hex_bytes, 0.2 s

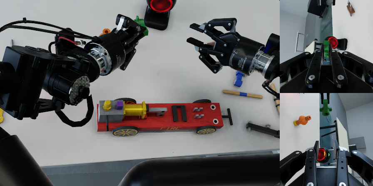R 235 620 459, -73 35 59, -2 -87 49, 35. L 103 621 450, 59 36 73, 4 88 -47, 11. Camera 883, 15 89 42, 99 -16 0

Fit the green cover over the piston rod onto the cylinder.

8877FD8E58168547D495D9487F88C18088B87F0FFF
